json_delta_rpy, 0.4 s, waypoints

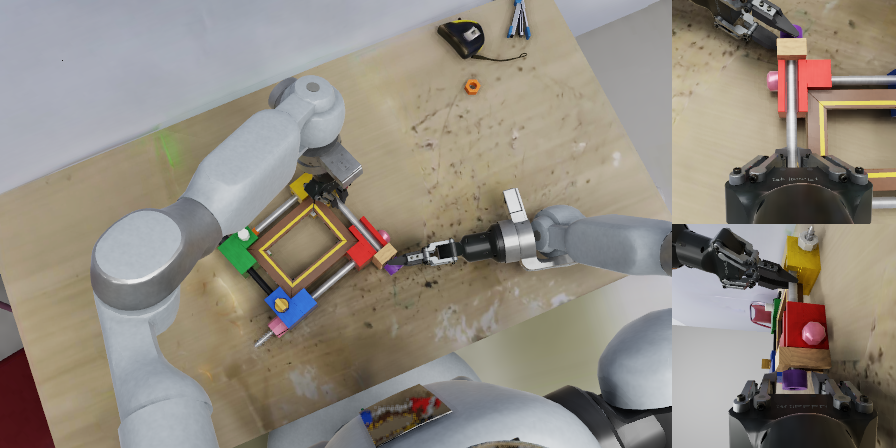R 281 -136 43, 26 95 -15, 5 -16 -99, 42. L 419 -91 46, -25 -7 -97, -28 96 0, 13. Camera 145 41 1239, 20 -9 -98, -42 -91 0

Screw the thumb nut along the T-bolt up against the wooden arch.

{"right": {"position": {"x": -1.3, "y": -1.5, "z": -1.0}, "rotation": {"roll": -0.4, "pitch": -0.1, "yaw": 0.7}, "grip": 0.42}, "left": {"position": {"x": 0.1, "y": 0.0, "z": 0.0}, "grip": 0.00}}
